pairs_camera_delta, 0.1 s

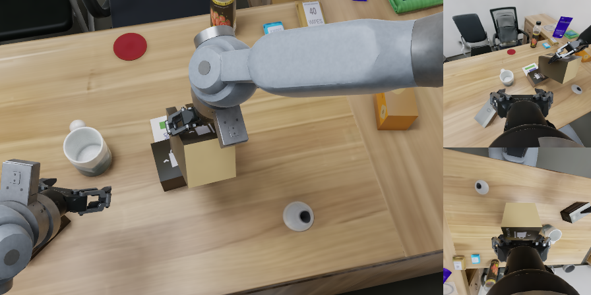R -45 -35 894, -18 24 95, -95 22 -24, 96. L -252 65 822, 9 -18 98, 99 13 -6, 102. Camera 1013, 0 -41 -91

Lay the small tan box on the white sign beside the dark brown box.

R: position x=-14 y=-18 z=+7 rotation rx=+7.3 ry=-5.9 rz=-10.5 grip=-7 | L: position x=+0 y=+0 z=+0 rotation rx=-0.1 ry=-0.1 rz=+0.0 grip=+1
